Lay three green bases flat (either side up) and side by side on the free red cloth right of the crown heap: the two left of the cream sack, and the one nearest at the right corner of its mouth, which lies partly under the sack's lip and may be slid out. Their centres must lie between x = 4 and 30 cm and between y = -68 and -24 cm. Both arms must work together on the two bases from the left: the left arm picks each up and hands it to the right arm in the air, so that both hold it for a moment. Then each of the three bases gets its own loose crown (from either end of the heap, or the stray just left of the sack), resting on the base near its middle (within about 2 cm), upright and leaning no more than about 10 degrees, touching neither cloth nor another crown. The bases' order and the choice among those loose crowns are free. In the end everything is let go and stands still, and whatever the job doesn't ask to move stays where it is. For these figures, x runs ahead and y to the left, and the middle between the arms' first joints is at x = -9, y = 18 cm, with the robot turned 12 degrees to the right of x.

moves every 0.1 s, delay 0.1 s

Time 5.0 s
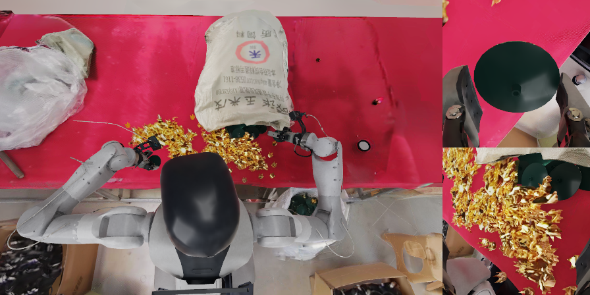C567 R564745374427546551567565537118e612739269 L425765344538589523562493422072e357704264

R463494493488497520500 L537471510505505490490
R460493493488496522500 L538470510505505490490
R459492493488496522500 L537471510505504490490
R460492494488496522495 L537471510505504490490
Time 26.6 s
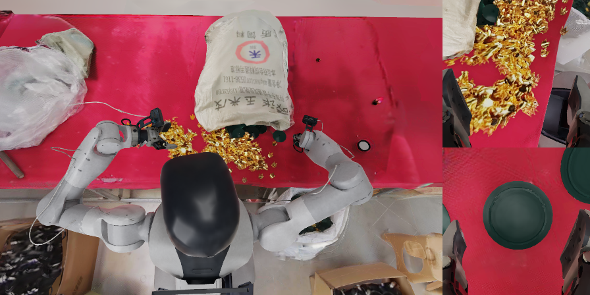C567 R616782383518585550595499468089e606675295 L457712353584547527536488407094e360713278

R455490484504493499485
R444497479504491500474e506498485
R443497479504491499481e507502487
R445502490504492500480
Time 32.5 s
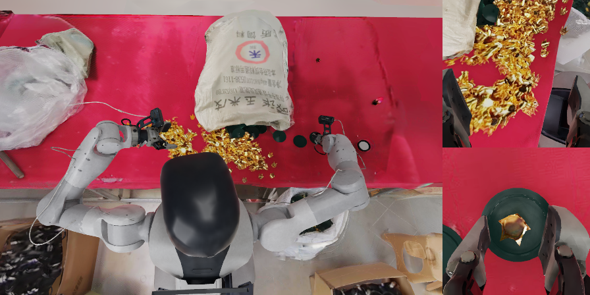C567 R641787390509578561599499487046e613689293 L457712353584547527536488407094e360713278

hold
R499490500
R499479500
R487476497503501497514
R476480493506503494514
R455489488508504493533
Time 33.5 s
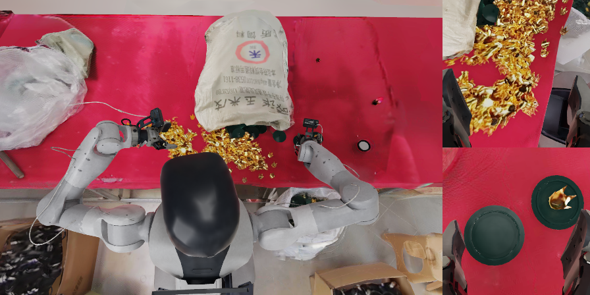C567 R620776384532562572595482474099e615685282 L457712353584547527536488407094e360713278

R449509500507503494516
R466514505504502496509
R478515507502500498500
R491508505
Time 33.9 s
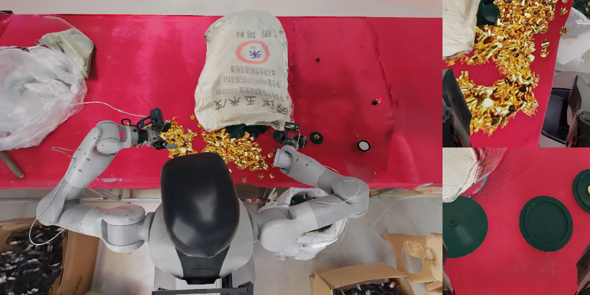C567 R603778385540551576592477467121e615695288 L457712353584547527536488407094e360713278

R497504501e497497507
Re498495503
hold
hold
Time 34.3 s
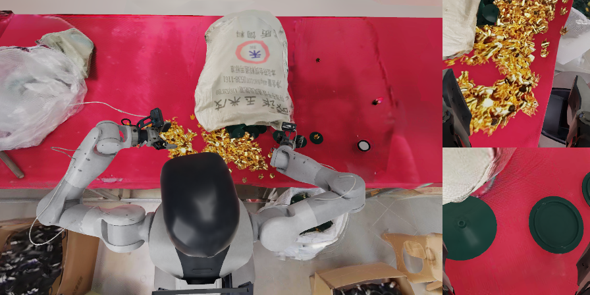C567 R601780386540551576592477467121e614695292 L457712353584547527536488407094e360713278

hold
hold
hold
R500507503
R500514507501500500500
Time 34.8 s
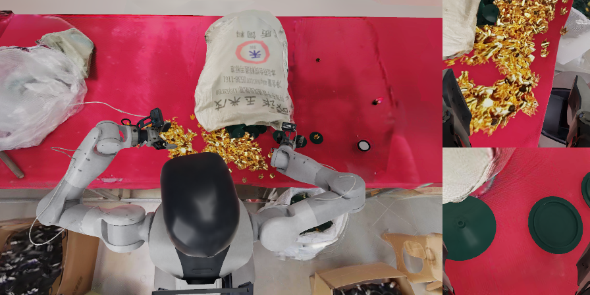C567 R601780386540551576591476467121e614696293 L457712353584547527536488407094e360713278

R498514513
R497512516
R497506517e486495523
R498504515e486491522
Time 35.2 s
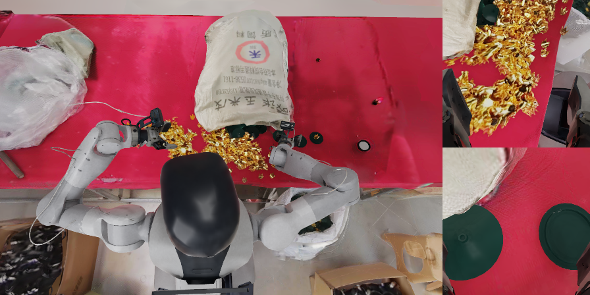C567 R601784390540550576591477467121e612697298 L457712353584547527536488407094e360713278

R500504509
R500506503
R499509499
R498506500e492496511
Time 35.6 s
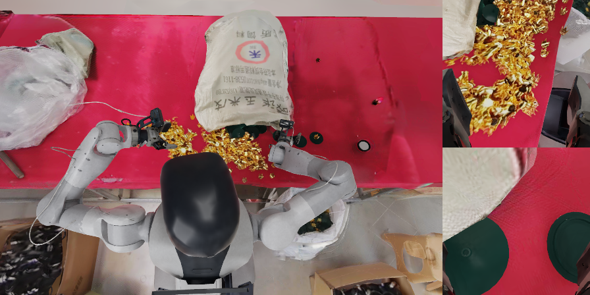C567 R601787394541550577591476467121e608696304 L457712353584547527536488407094e360713278

R501504494e494492506
R505502487
R505503484
R504503486
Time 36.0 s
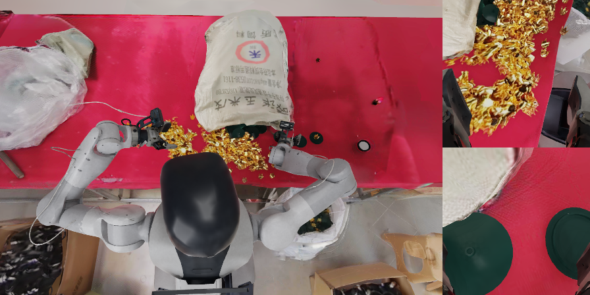C567 R602787392540549577592477467121e607694305 L457712353584547527536488407094e360713278

R503503491e498495501
R501503495e496495504
R500503497
R500503497
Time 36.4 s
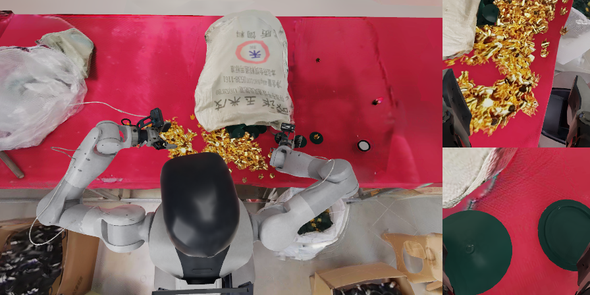C567 R603787390540549577592477467121e607692304 L457712353584547527536488407094e360713278

R500503497
R500503497
R500503497
R500502497
R500502498
R500502498
R500502498
R500502499
R500502499
R500502499
R500502499
R500502499
R500502499
R500502499
R500502499
R500495499
R500487499
R505489504
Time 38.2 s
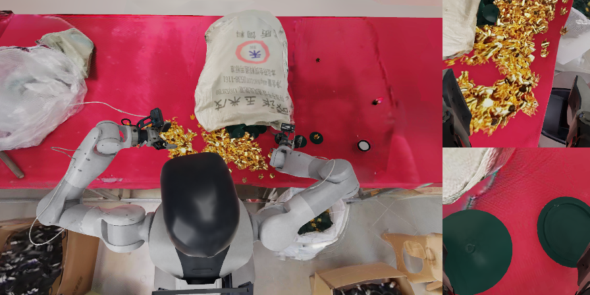C567 R602787388540551576591476467121e607691304 L457712353584547527536488407094e360713278

R509492513
R511495514e491493510
R509495513e490492511
R505496510503499498500
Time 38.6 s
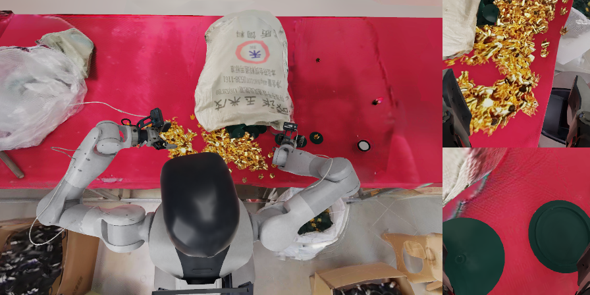C567 R606787390540552576592477467121e606689304 L457712353584547527536488407094e360713278

R502499507503500499500
R499502505
R499503505
R501502496
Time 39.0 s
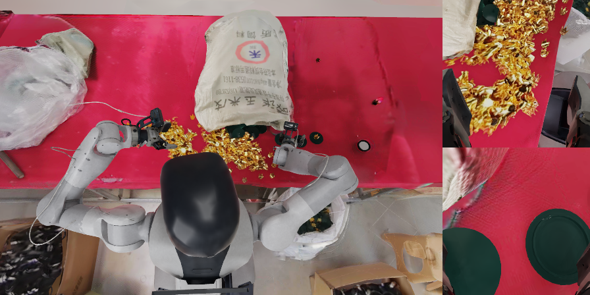C567 R607788391541550577591476467121e605690306 L457712353584547527536488407094e360713278

R502501488e501495497
R504501481e503493494
R505500479
R504501482
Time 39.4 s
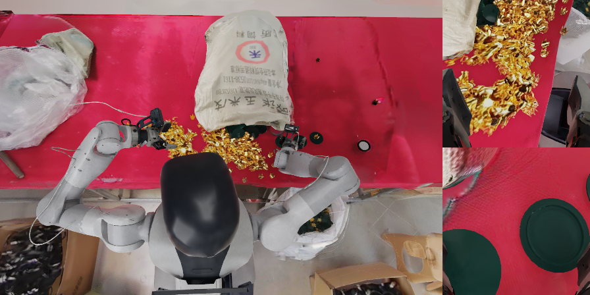C567 R607788388540549577591477467121e605689305 L457712353584547527536488407094e360713278

R503501487
R502501492
R502501496
R501501498
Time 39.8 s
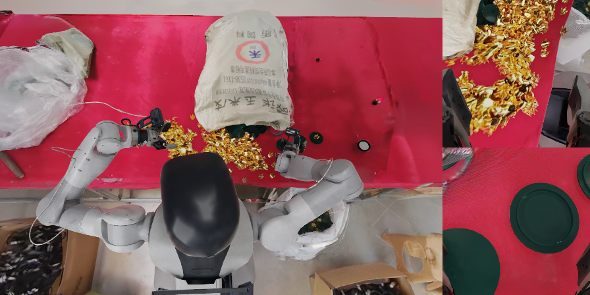C567 R608788383540549577592477467121e607688302 L457712353584547527536488407094e360713278

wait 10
R501490499
R501478499
R490471497498495501488
R479468497497491503488
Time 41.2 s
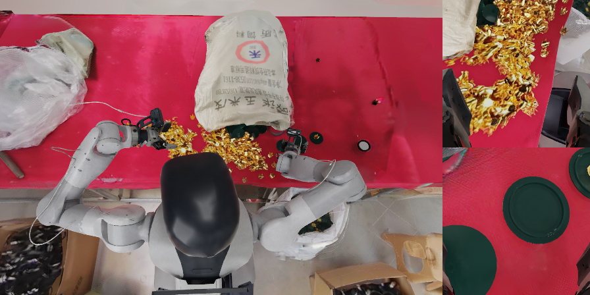C567 R609786380541551575591476467121e608685300 L457712353584547527536488407094e360713278

R467477488493486507468
R458485482490482509474
R455489478488481509460
R453489478488480509471
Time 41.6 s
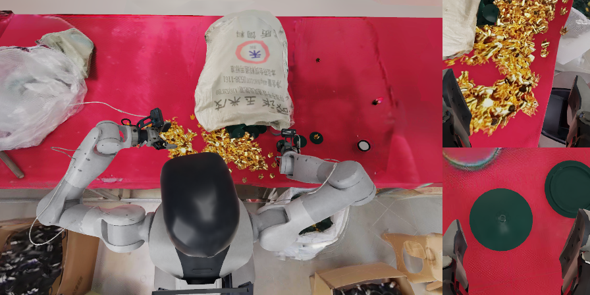C567 R596780374520565574598483488089e604670294 L457712353584547527536488407094e360713278

R458494481491483508470
R464499484493486506483e499494492
R473504489495491504491e504503497
R480504496499495503500
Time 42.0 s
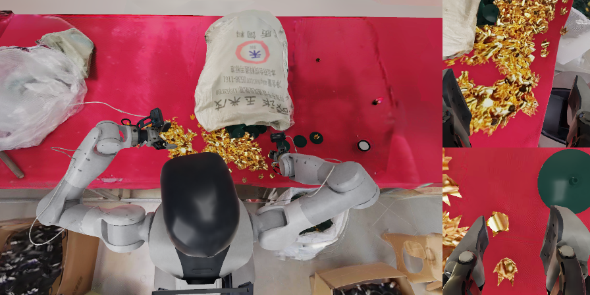C567 R577781363494579562599496515049e599662291 L457712353584547527536488407094e360713278

R488501501501497502500
R494498504
R497495506
R498495506
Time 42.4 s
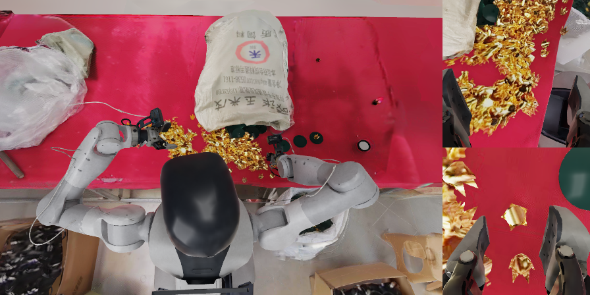C567 R574783361490580560598499518048e600663291 L457712353584547527536488407094e360713278

R498495507
R498495506
R498496505
R499497503
R500498502
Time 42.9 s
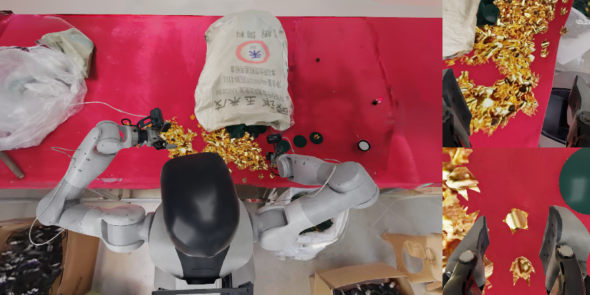C567 R573782362490579561598499518048e600663291 L457712353584547527536488407094e360713278

hold
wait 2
R499508501
R499515502
R499519500
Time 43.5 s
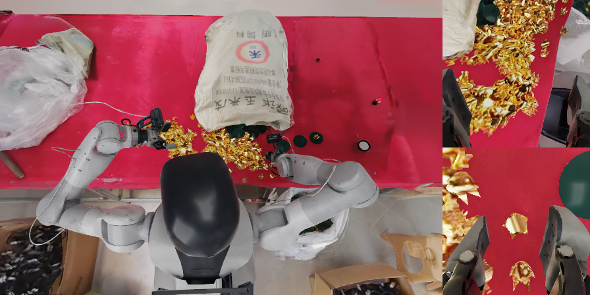C567 R573783364490578562598499518048e601664292 L457712353584547527536488407094e360713278

R500517500
R500512500
R500507499
R500503499500500499460
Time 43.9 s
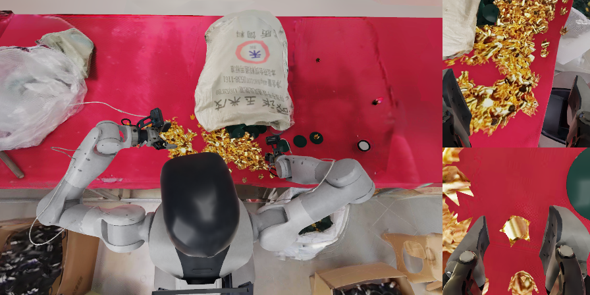C567 R573789364490578561598499518048e602668296 L457712353584547527536488407094e360713278

R500501499500500499460
R499501499499500500465
R499501499499500500474
R499501500500500500474
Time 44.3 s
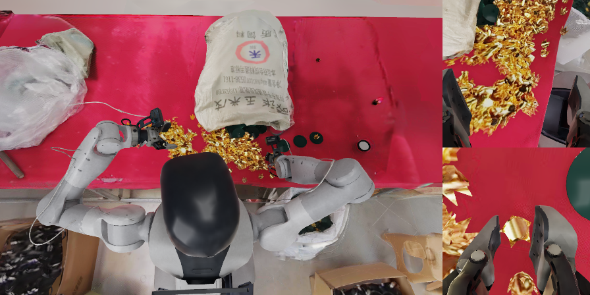C567 R573789364490578561598498518027e602669296 L457712353584547527536488407094e360713278

R500501499500500500474
R500490499
R500479499
R506468506
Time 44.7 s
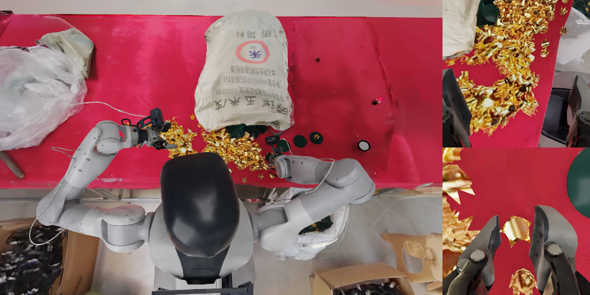C567 R573787363490579561598498518027e602667294 L457712353584547527536488407094e360713278

R512463510e497479473
R527475521e503492482
R537488531
R541504530
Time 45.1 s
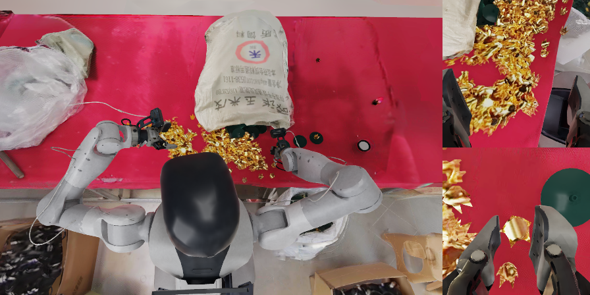C567 R579776369489579561598499519027e601662288 L457712353584547527536488407094e360713278

R538514527
R525518518
R515516511
R505509504e506511502
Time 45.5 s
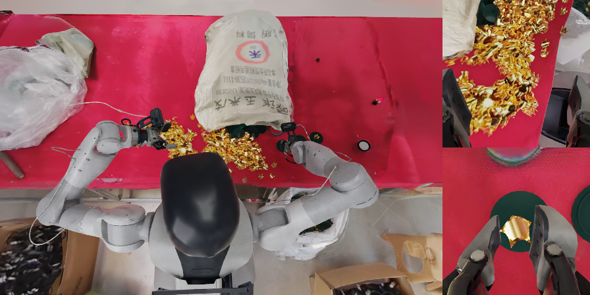C567 R592781378490578561598498518027e603667292 L457712353584547527536488407094e360713278

R502503501e505506498
hold
R500498502
R500498502
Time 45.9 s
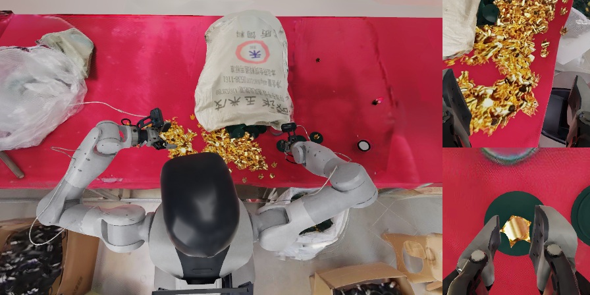C567 R592782378490579561598498518027e604670293 L457712353584547527536488407094e360713278

hold
hold
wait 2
R500505499
R500510497
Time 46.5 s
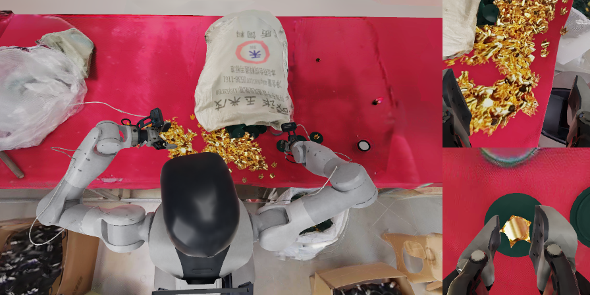C567 R592782379490578561598498518027e604669292 L457712353584547527536488407094e360713278

R499512496
R499510498
R499506499
R500504499
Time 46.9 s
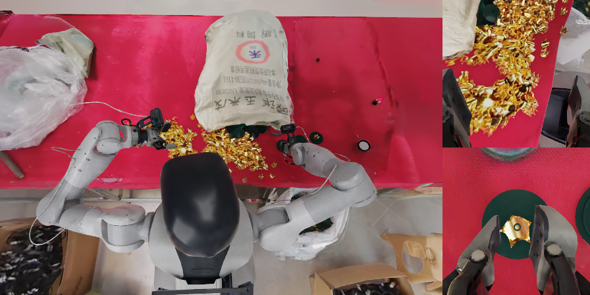C567 R592786378490578561598498518027e605672294 L457712353584547527536488407094e360713278

R500502500500500500521
R500502500500500500521
R500501500500500500518
R500501499500500500505
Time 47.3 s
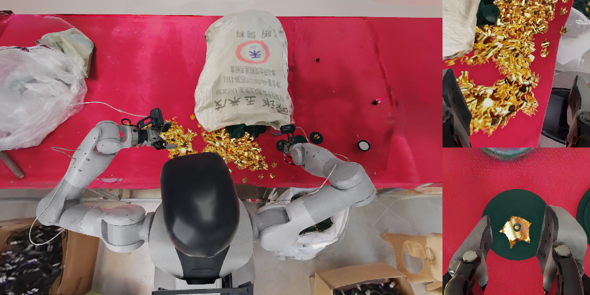C567 R592786378490578561598498518042e605672294 L457712353584547527536488407094e360713278

hold
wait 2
R500491499
R499481499
R496478495500494500500
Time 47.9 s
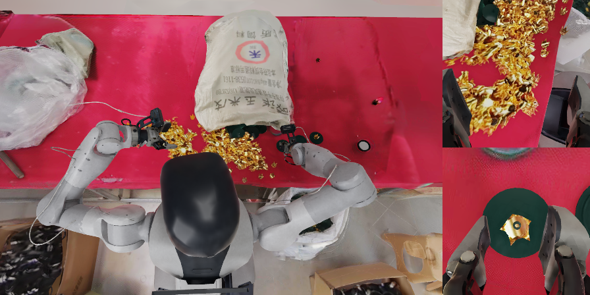C567 R592785378490579561598498518046e605671293 L457712353584547527536488407094e360713278

R494481489500489500500
R493489482500483500500e502492485
R491495479500478500500e504497486
R491498477500478500500
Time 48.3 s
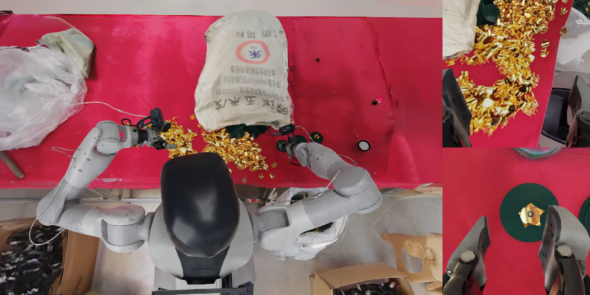C567 R588778373477578558592498539046e604666288 L457712353584547527536488407094e360713278

R491498478500478500500
R490499477500477500500
R491499477500477500500
R491500478500478500500
